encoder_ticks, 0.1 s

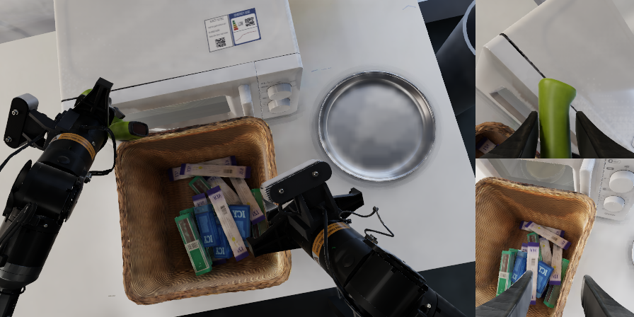R joints 41 60 -64 -7 61 32, 217 -123 305, 52 33 -79, 27 -94 -21, 43. L joints -28 92 -91 27 58 -89, 406 140 313, 70 -1 -72, 55 -64 54, 31. Camera 158 -104 889, 22 6 -97, -16 -98 -10
2512,2732,1323,1969,2741,2408,43,1733,3099,1012,2352,2703,1034,31

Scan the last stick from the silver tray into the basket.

2433,2698,1331,2030,2772,2299,43,1793,3179,893,2303,2720,1129,0
